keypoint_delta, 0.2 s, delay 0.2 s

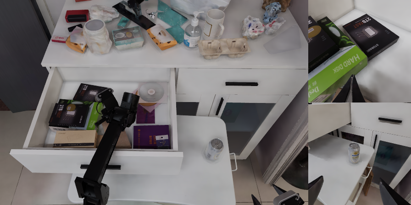R 384 866 239, -36 26 89, 93 0 38, 88. L -211 849 572, -63 55 55, 70 10 70, 0. Camera 1076, 0 81 59, 100 0 0

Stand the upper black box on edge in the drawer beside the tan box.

R500500500 L481509501485499486487498484
